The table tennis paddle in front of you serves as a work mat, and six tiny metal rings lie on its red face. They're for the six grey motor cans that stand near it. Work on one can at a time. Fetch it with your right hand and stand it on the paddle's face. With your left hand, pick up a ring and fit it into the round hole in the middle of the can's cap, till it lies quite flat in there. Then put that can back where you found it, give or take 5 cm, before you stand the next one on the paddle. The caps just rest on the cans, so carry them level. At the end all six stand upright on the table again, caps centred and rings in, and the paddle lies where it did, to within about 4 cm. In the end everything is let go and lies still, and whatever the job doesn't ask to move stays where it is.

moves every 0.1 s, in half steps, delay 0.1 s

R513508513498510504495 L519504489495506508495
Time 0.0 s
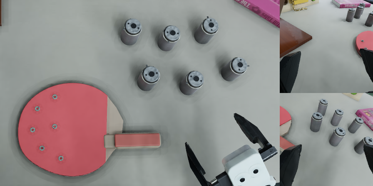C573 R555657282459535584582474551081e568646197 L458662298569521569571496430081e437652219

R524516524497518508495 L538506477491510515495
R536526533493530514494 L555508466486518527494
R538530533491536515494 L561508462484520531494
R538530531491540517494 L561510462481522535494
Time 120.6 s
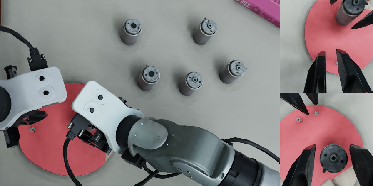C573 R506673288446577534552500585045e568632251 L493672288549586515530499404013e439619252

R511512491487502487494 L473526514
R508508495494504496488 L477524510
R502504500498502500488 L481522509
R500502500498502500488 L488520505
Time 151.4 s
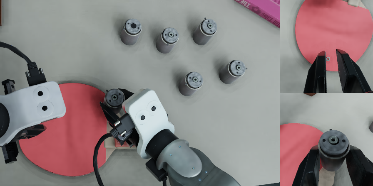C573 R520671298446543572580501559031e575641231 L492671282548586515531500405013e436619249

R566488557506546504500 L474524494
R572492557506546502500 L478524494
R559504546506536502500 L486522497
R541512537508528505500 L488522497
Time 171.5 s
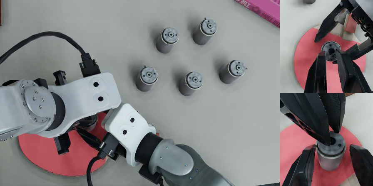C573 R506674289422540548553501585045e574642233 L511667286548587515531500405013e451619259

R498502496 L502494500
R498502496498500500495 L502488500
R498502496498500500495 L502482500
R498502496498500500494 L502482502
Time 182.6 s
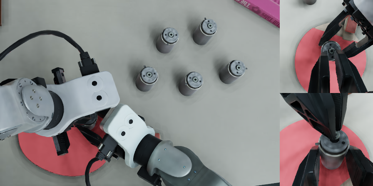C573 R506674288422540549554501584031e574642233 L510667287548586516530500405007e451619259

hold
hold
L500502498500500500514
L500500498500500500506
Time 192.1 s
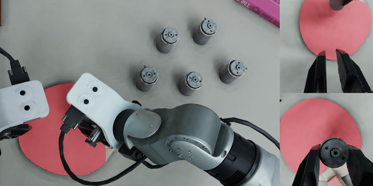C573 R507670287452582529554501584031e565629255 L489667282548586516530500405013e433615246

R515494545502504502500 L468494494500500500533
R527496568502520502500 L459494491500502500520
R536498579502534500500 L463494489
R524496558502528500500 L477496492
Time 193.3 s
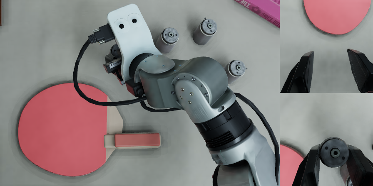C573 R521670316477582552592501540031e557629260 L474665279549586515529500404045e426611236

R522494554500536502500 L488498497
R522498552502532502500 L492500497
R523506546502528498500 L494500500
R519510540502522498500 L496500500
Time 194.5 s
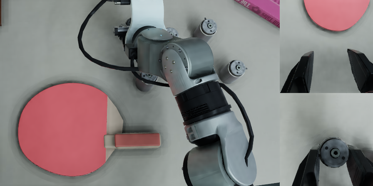C573 R527677327491582556599502513031e548628264 L472664279549586515529501404045e426611235

R496506504
R498506502
R498504502
R496500504
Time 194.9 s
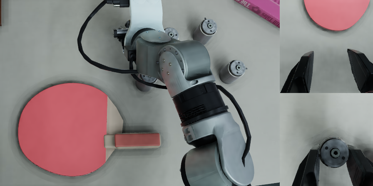C573 R527678327491582556599502513031e547629263 L472664279548586515529501404045e425611235

R496500502
hold
hold
R496500502500500498516
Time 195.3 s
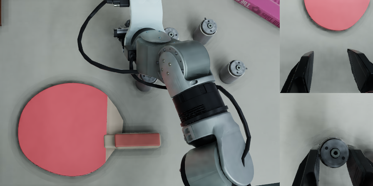C573 R527678327491582556599502513031e547629263 L472664279548586515530501404045e425611235

R496500502500500498516
R500500500500500498510
R500496502
R500494502
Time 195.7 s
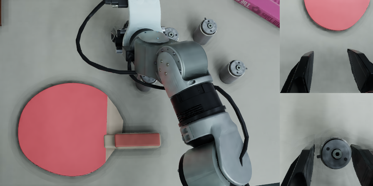C573 R527679327491582556599502513046e547629263 L472664279548586515530501404045e425611235

R502496502
hold
hold
hold
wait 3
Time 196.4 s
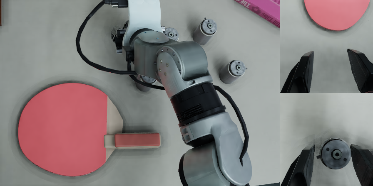C573 R527679327491582556599502513046e547629263 L472664279548586515530500404045e425611235

R500496500
hold
R499482488
R500468476
R492456467
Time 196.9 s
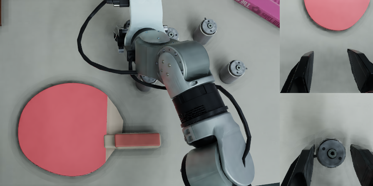C573 R529676327494582558599499512046e549629263 L472664279548586515530500404045e425611235

R489452465498496506500
R490452467498496506500
R492454467498498506500
R492458471
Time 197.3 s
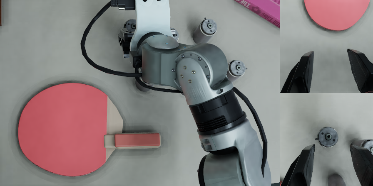C573 R529668322494582557599499513046e554629261 L472664279548586515530500404045e425611235

R492460475498498506500
R493466479e496510498
R493468481e490512499
R493472485
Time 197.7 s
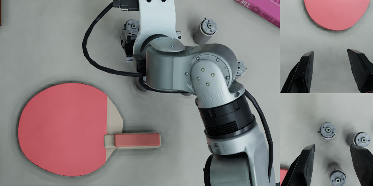C573 R529662319493582557599500513046e555629261 L472664279548586515530500404045e425611235

R499474488
R495480490
R493482491
R494486494
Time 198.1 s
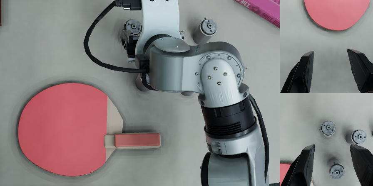C573 R529658317493582557599500512046e554630261 L472664279548586515530500404045e425611235

R494490494
R494492496e494508500
R492494497e494508500
R494498498
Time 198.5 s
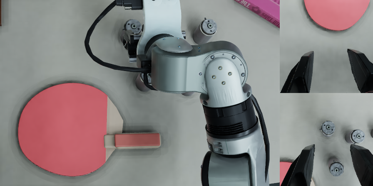C573 R528656317491582557599501514046e554630261 L472664279548586515530500404045e425611235

hold
hold
hold
hold
R498502498
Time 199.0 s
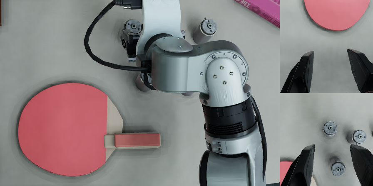C573 R529656317491582557599501513046e553630261 L472664279548586515530500404045e425611235

R498502498
hold
hold
hold
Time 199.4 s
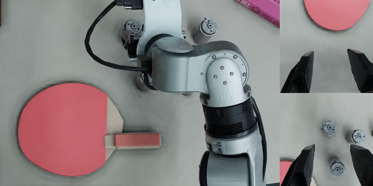C573 R529657317492582557599501513046e553630261 L472664279548586515530500404045e425611235

hold
hold
hold
hold
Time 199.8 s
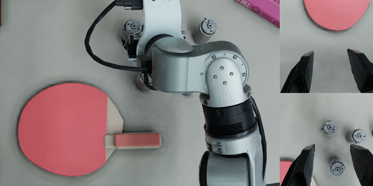C573 R529657317491582557599501513046e553630261 L472664279548586515530500404045e425611235

hold
hold
hold
hold
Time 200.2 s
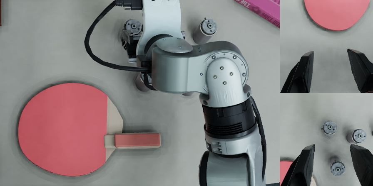C573 R529657317491582557599501513046e553630261 L472664279548586515530500404045e425611235

hold
hold
hold
hold
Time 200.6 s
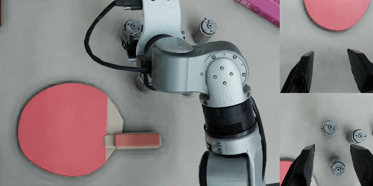C573 R529657317491582557599502513046e553630261 L472664279548586515530500404045e425611235

done
